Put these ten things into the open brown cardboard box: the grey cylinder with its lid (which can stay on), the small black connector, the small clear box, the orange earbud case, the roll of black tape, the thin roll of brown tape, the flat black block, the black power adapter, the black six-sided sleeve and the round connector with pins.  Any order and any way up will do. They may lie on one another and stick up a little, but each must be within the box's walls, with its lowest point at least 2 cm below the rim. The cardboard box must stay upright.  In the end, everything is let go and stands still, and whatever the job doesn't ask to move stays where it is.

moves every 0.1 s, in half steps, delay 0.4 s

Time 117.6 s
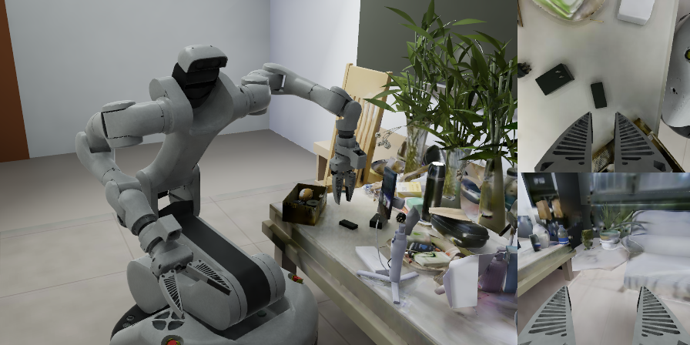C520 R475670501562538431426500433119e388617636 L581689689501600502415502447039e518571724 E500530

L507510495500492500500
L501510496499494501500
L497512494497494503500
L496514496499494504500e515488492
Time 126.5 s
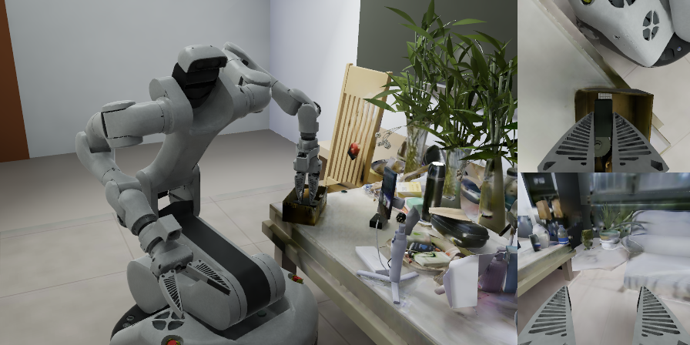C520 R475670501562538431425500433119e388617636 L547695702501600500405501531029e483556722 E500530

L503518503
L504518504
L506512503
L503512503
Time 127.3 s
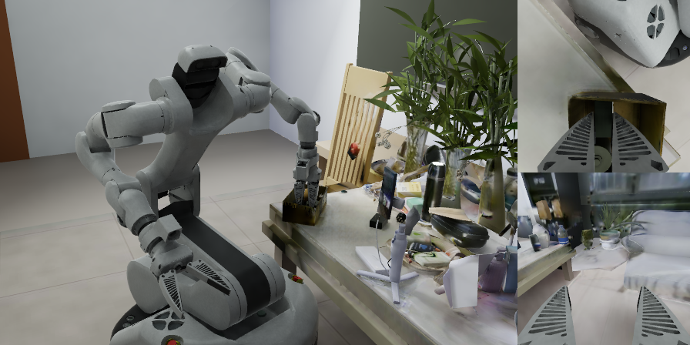C520 R475670501562538431425500433119e388617636 L546702701501600500405501532029e486560724 E500530

L503506503
L503502503
L503502503
L503502503
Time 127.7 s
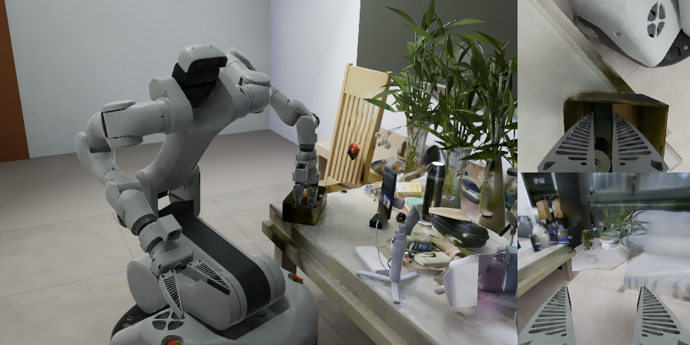C520 R475670501562538431425500433119e388617636 L546704701501600500405501532029e486561724 E500530

L503502503
hold
hold
hold
hold
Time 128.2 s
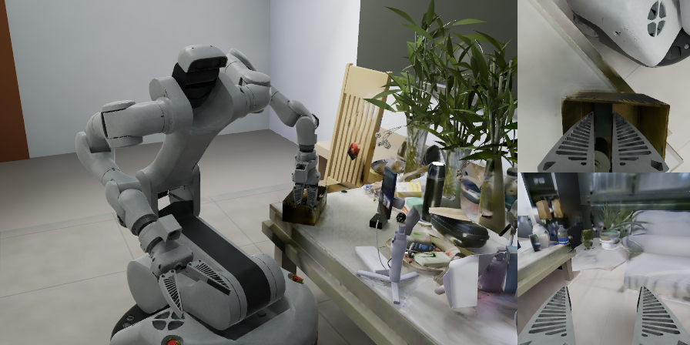C520 R475670501562538431425500433119e388617636 L546705701501600500405501532029e486562724 E500530

L500498500501500501514
L500496500501500501511
L494478500500500503507
L487462502
L484440499499500504500
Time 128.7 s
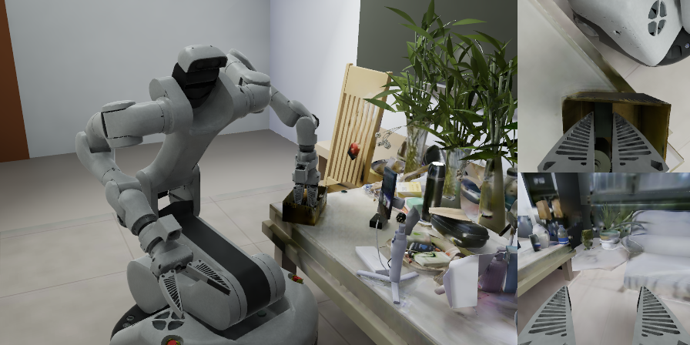C520 R475670501562538431425500433119e388617636 L546705701501600500405501532032e486561724 E500530

L490424499
L525426493501502501500
L559436489501504499500
L572466484499506499500
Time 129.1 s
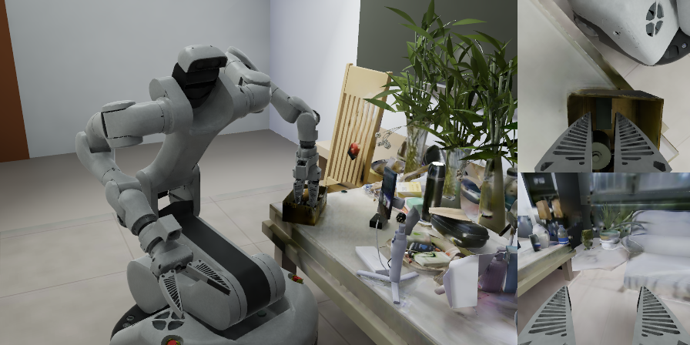C520 R475670501562538431425500433119e388617636 L546698702500600501405500532039e485558723 E500530

L570492483499506499500
L566500482499504499500
L567500480497504497500e565500506
L570500483499506499500e569498501
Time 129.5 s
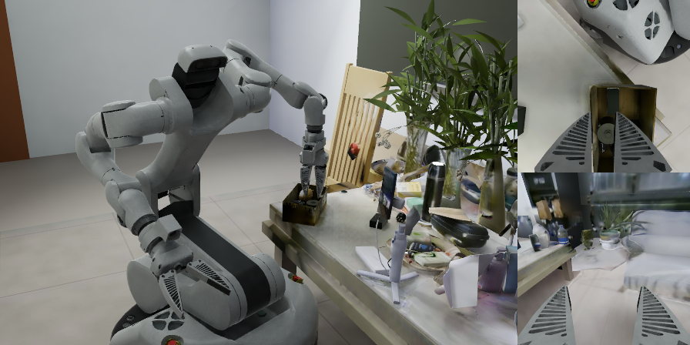C520 R475670501562538431426500433119e388617636 L556685701502600502406501535039e487553721 E500530

L549502488
L549502485500506500500
L560500485500506497500
L545500487
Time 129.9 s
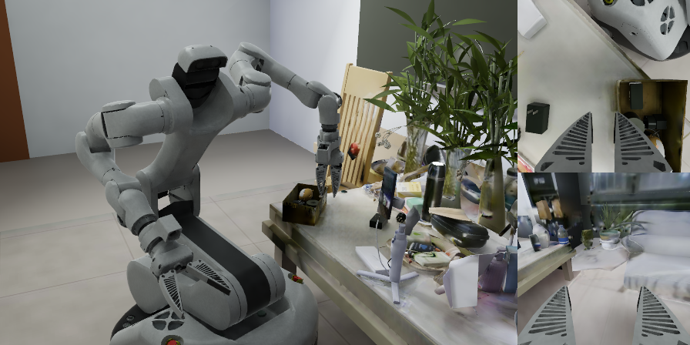C520 R475670501562538431426500433119e388617636 L571685698504600501408504538039e498555723 E500530

L543502485499506499500
L556502486499506499500e553502492
L563504485499506499500e560504488
L557506485500506500500
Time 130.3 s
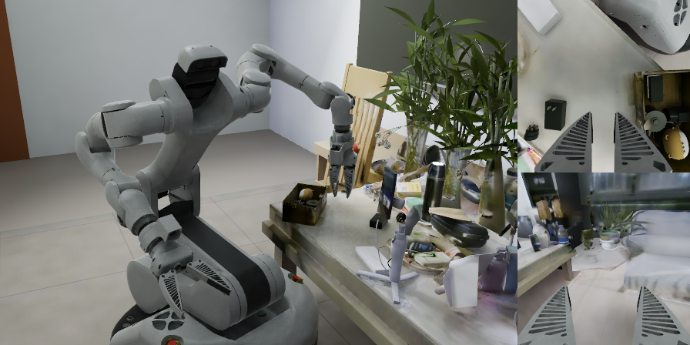C520 R475670501562538431426500433119e388617636 L581685697506600502409505541039e509556723 E500530

L553506484500506500500
L550506484500506500500
L546508485499506499500
L546508485499506499500
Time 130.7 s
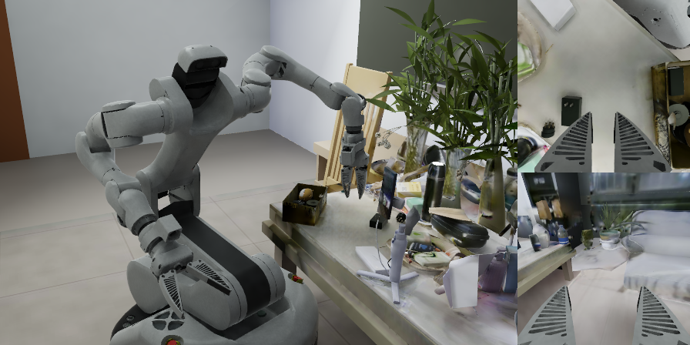C520 R475670501562538431426500433119e388617636 L593686695508600501410506544039e518558722 E500530

L546510488
L541510488500504500500
L525506490
L518508492500504500500
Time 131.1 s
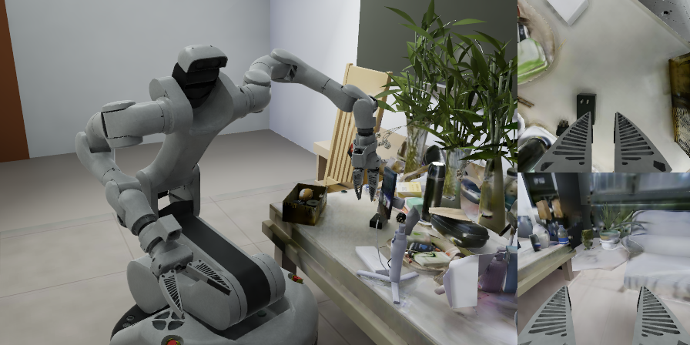C520 R475670501562538431426500433119e388617636 L603687693509600501412507547039e526560720 E500530

L518510495
L517510494
L514506494499502499500
L507508495
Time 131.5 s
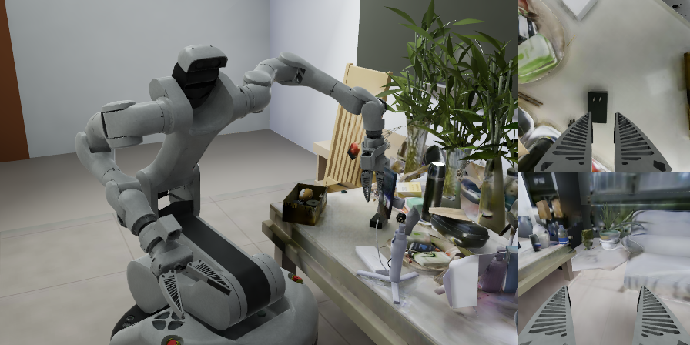C520 R475670501562538431426500433119e388617636 L609689692509600501413508548039e532563718 E500530

L504510498
L503512497501502501500
L503512497
L501512499
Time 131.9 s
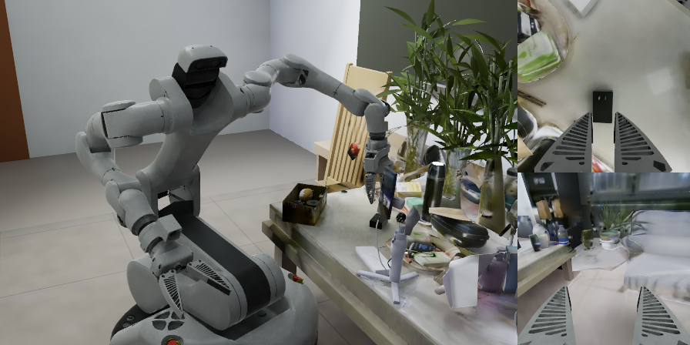C520 R475670501562538431426500433119e388617636 L612691692510600500413508549039e534564717 E500530

L500506500
hold
hold
hold
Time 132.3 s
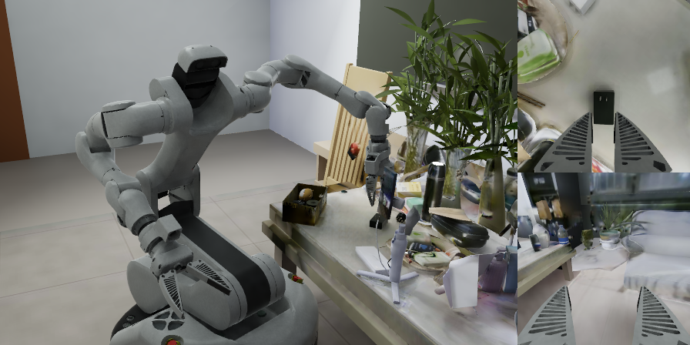C520 R475670501562538431426500433119e388617636 L613693692510600501413508549039e535565716 E500530

L506516497500502500528
L510532495499502499528
L508536497499500499517
L506532497
L504520498
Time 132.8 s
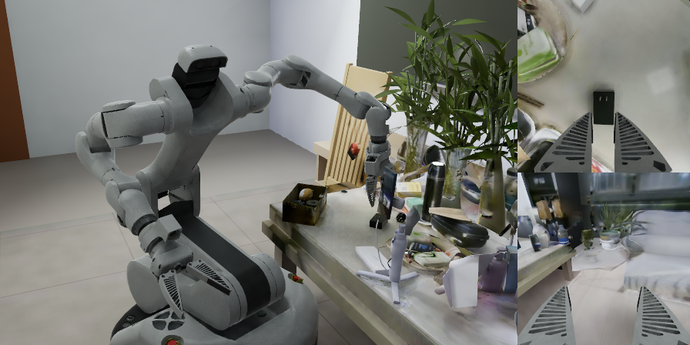C520 R475670501562538431426500433119e388617636 L613694692510600501414508550050e536565715 E500530

L503518500
L503518500
L503518500e503518500
L503510500e501516501
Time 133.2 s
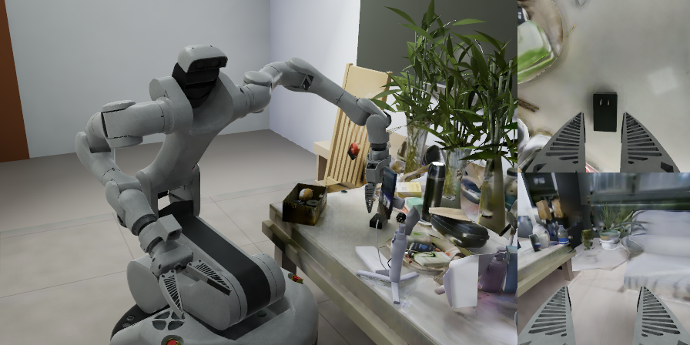C520 R475670501562538431426500433119e388617636 L614700691510600500414508550066e539567714 E500530

L504506498
L501508501
L499512501501500501500
L499512501
